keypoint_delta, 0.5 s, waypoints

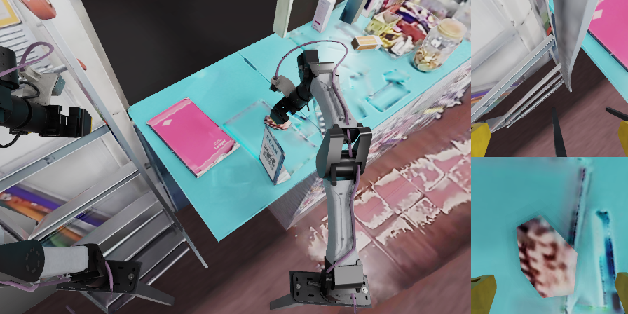R 183 755 626, -30 92 25, 66 1 75, 90. L -379 527 384, 3 89 46, 100 -2 -3, 94. Camera 827, 2 86 50, 100 -2 0

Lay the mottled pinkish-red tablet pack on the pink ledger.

R497556497498499489505506494 L500500500
